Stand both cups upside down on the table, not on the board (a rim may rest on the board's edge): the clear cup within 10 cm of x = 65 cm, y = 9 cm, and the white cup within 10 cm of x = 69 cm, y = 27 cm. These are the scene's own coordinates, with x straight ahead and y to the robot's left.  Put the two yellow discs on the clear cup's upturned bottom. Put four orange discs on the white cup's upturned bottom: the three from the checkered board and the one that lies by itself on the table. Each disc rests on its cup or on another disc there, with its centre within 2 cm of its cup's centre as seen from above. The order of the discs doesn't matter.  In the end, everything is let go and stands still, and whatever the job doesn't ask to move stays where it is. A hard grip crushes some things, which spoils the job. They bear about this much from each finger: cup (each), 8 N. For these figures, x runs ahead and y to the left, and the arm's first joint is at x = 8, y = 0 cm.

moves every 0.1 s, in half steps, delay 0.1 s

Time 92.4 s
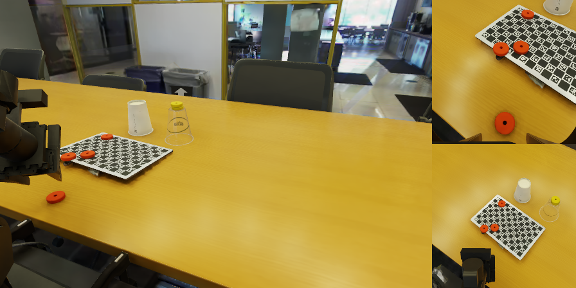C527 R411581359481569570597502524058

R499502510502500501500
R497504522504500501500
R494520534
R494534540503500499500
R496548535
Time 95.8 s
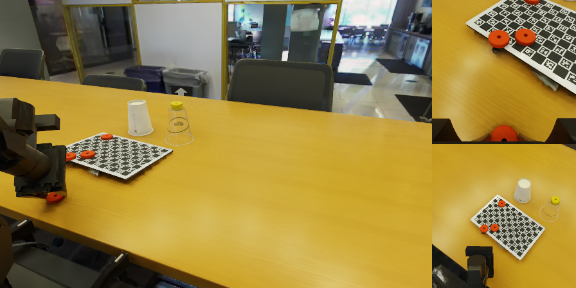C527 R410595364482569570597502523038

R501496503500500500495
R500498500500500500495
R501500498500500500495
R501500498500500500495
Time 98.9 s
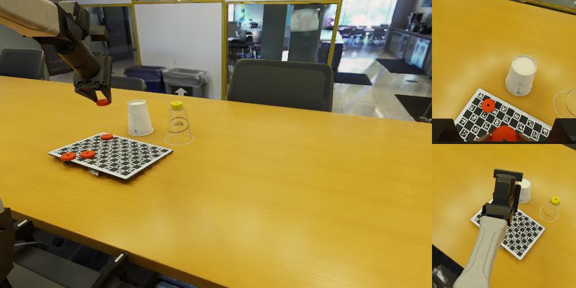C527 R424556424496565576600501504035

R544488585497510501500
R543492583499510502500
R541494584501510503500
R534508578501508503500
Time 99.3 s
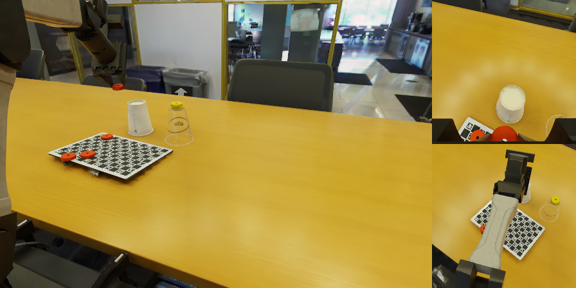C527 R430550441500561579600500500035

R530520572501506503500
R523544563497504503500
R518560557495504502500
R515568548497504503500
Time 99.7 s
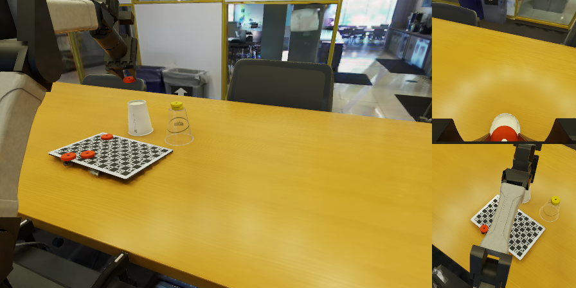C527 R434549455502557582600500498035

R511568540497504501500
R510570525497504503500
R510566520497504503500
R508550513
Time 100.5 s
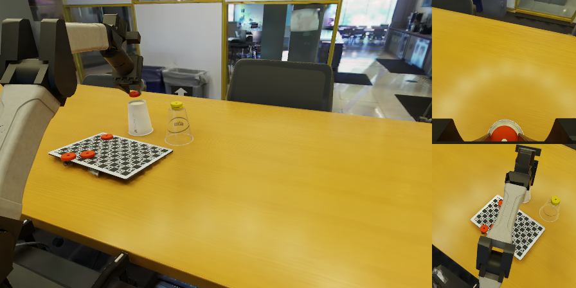C527 R434562460502560580600500498035

R502530505
R502530505
R502530505
R501530504
R502530505
R501530504
R501528503
R502520501
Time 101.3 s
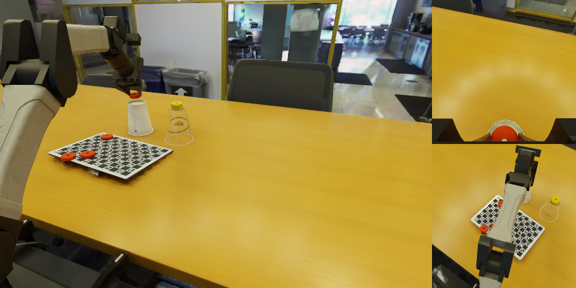C527 R434563460502560580600500498035

R502506501
R501494503
R501492503
R502492501
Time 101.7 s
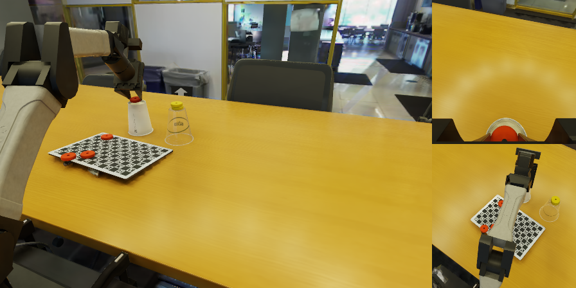C527 R434567460501562579600501497035

R502494501
R503494499
R501494498
R503494499
R503494499
R501494498
R501494498
R501496498
R501496498
R501496498
R500496500
R501496498
R500496500500500500515
R500496500500500500515
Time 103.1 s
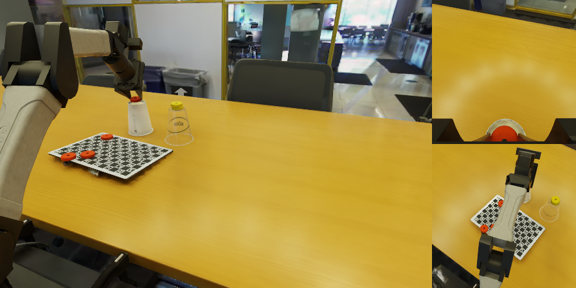C527 R434566460502561579600501497038

R500496500500500500508
R500496500
R500496500
R500496500
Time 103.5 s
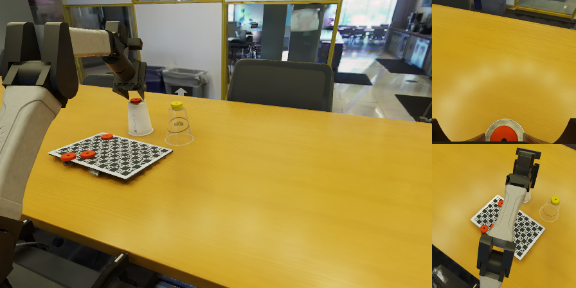C527 R434566460502561579600501497050

R500496500
R499468497504500499500
R499442496511502500500
R487430476509512503500
R474418459506524506500
R450434423499540508509
R426458396492552510509
R400502368486554510505
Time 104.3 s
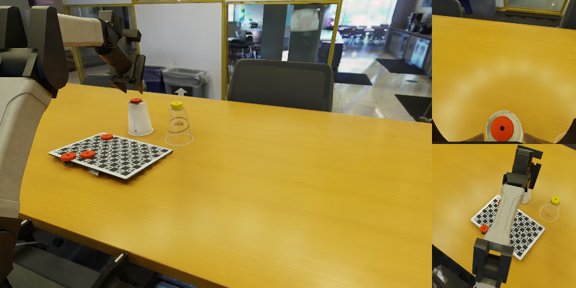C527 R433559454510561578599504484057

R391528358485554507500
R404548350488554504500
R419548351492554499500
R427542352501550496500
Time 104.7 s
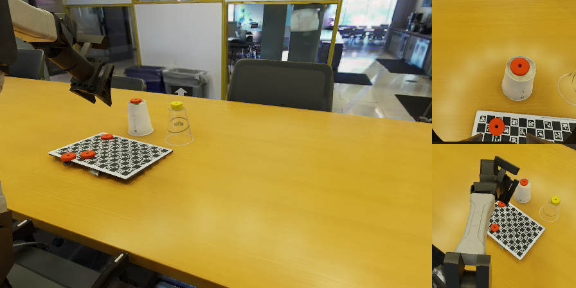C527 R415563435522568570594505465058

R427532358510544495500
R431528364517534495500
R433524375521526495500
R452514407520520496500
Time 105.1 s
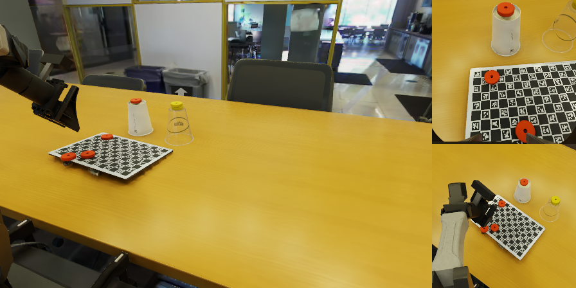C527 R400573408537570562586500448058

R467506438520514496500
R490504467514510496500
R503508480506508496500
R505502491505506498500
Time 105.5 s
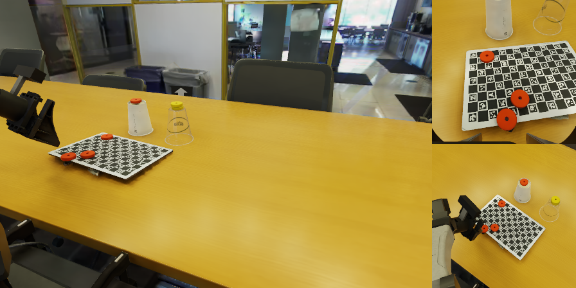C527 R394577398542566562583500444058

R502500494505504498500
R503500492
R501500492
R501500492
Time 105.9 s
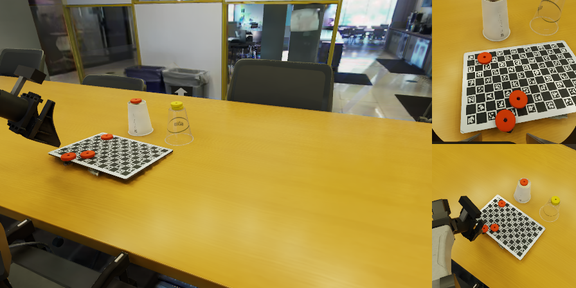C527 R395577398543565562582501443058

R501502492
R499502491
R496498494
R494494500
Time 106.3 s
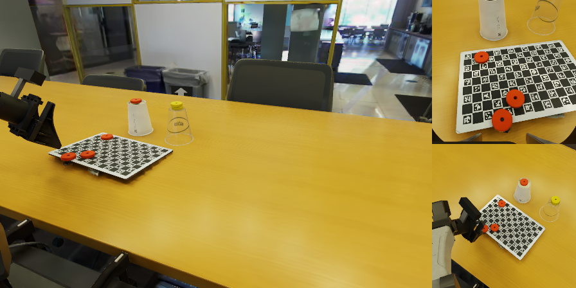C527 R396578397544565562581499442058

R497492503
R499492504
R499496502
hold
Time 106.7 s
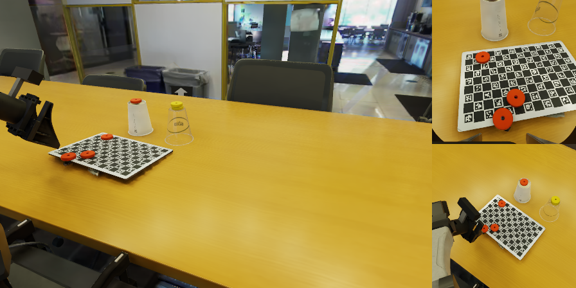C527 R395577396544564563582500442058

hold
hold
hold
R505504510
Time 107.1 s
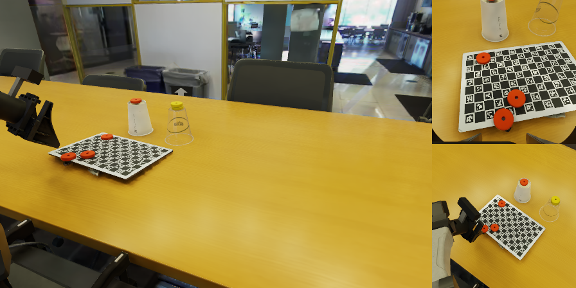C527 R395577397544564563582501442058

R510508520500498500500
R520520533
R530534542500498500500
R534552537
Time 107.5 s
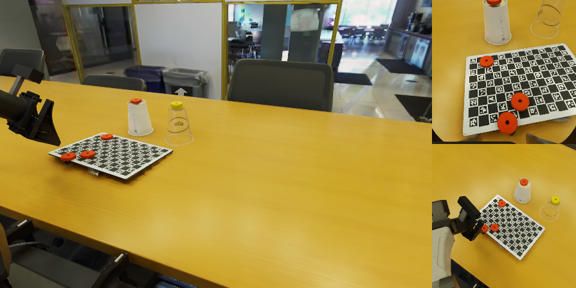C527 R395576399543562565582504442058

R528568529492498497500
R512570515489494496500
R502562505486494497500
R501548503488494498500
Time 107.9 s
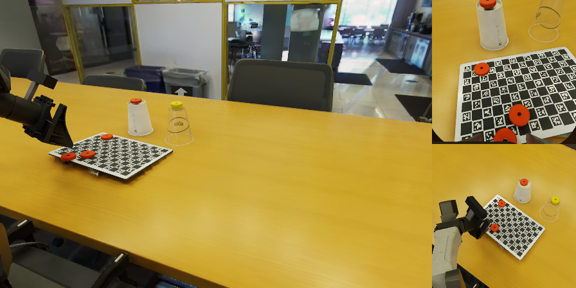C527 R400581403545561566581504441058

R499538502487494500500
R500538500487496500500
R503538497485496499500
R503538497485496499500
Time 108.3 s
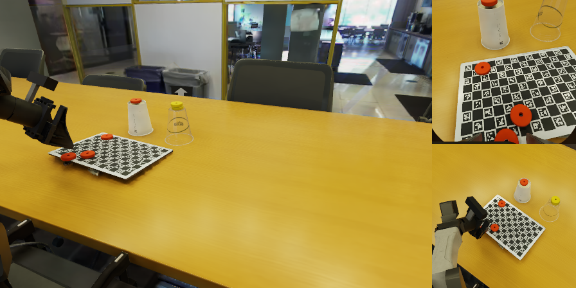C527 R399581404545560566581504441058

R503538497485496499500
R503534499490496499500
R499522502494496500500
R499514504
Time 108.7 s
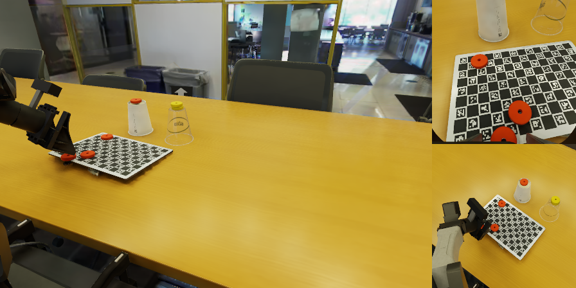C527 R400586403544563563582501442058

R499516504
R499518502
R503520497
R503516497
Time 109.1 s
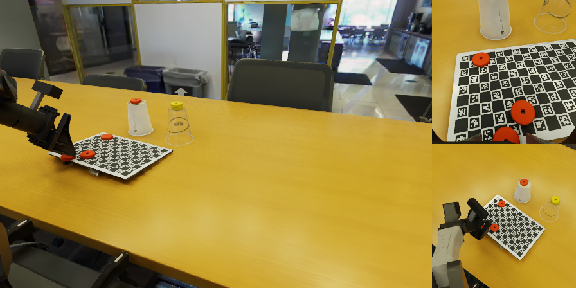C527 R399587404543564564582501443058

R503510497
R502508501
R503506499
R503508499
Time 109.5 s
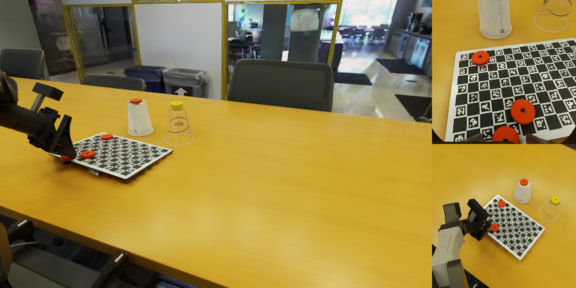C527 R399588404543564564582501443058

R503508497
R503506497498500499495
R503504497498500499495
R500502500500500500495
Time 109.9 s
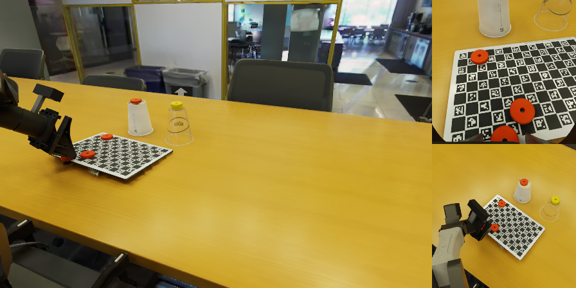C527 R400589403543564564582501443053

R500500500500500500495
R500500500500500500495
R500500500500500500495
R500500500500500500495
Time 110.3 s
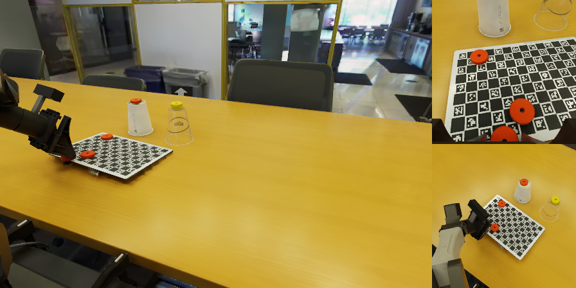C527 R400589403543564564582501443045

R500500500500500500495
R500500500500500500495
R500500500500500500495
R500500500500502500495
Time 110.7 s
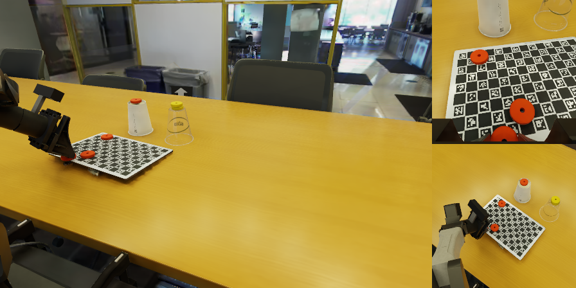C527 R400589403543564564582501443036

R500500500500500500495
R500500500500500500495
R499478504504500501508
R497456509509498505500
